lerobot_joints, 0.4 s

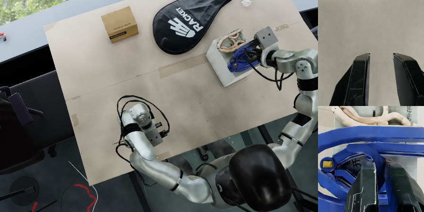R joints -102 -74 51 27 110 88 -25, 357 -227 223, 59 8 -80, 17 -99 2, 7. L joints -104 59 -129 40 -40 -86 -82, 217 202 73, -44 -5 -90, -13 99 0, 19. Camera 172 190 942, 17 -7 -98, -36 -93 0
{"right_j1.pos": -101.9, "right_j2.pos": -73.8, "right_j3.pos": 50.7, "right_j4.pos": 27.5, "right_j5.pos": 110.0, "right_j6.pos": 87.7, "right_j7.pos": -24.6, "right_grip.pos": 9, "left_j1.pos": -103.5, "left_j2.pos": 59.1, "left_j3.pos": -129.0, "left_j4.pos": 39.9, "left_j5.pos": -39.7, "left_j6.pos": -86.4, "left_j7.pos": -82.5, "left_grip.pos": 23}

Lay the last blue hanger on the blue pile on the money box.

{"right_j1.pos": -100.5, "right_j2.pos": -76.0, "right_j3.pos": 50.2, "right_j4.pos": 27.3, "right_j5.pos": 108.7, "right_j6.pos": 86.8, "right_j7.pos": -22.7, "right_grip.pos": 0, "left_j1.pos": -103.5, "left_j2.pos": 59.1, "left_j3.pos": -129.0, "left_j4.pos": 39.9, "left_j5.pos": -39.7, "left_j6.pos": -86.4, "left_j7.pos": -82.5, "left_grip.pos": 22}
